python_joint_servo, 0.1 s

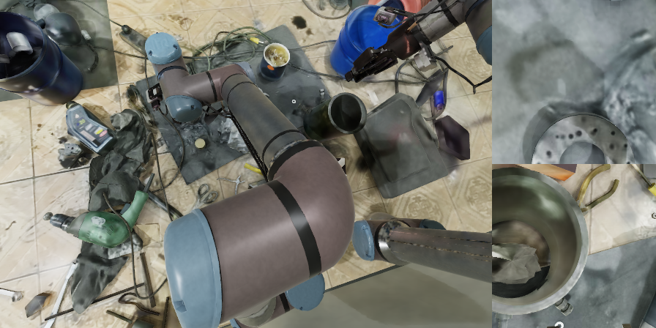R joints 76 -88 96 -92 -68 -15, 517 -91 281, 0 38 -92, -1 92 38, 41. L joints 97 -60 92 -122 -90 -53, 623 416 54, 0 0 -100, -87 49 0, 87. Camera 246 367 781, 17 -16 -97, -25 -96 11
right.servo_j([1.330, -1.543, 1.679, -1.606, -1.189, -0.254])
right.gripper.move(0.041)
left.servo_j([1.693, -1.040, 1.610, -2.131, -1.576, -0.918])
left.gripper.move(0.087)

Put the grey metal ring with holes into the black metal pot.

right.gripper.move(0.040)
left.servo_j([1.686, -1.006, 1.649, -2.203, -1.576, -0.925])
left.gripper.move(0.088)
